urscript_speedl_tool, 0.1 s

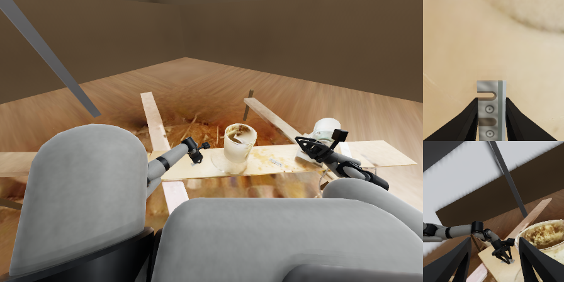R 374 356 346, -84 -29 46, 31 43 85, 49. L -82 661 454, 22 97 12, 56 -2 -83, 27. Base. Camera 679, 0 72 69, 100 0 0

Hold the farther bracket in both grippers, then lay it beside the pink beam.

speedl(in_tool([-0.002, 0.002, -0.003, 0.00, 0.00, 0.00]), a=5) # right
rq_move(113) # right
speedl(in_tool([0.005, -0.009, -0.004, 0.03, 0.01, 0.00]), a=5) # left
rq_move(255) # left
set_base([0.000, 0.000, 0.00])
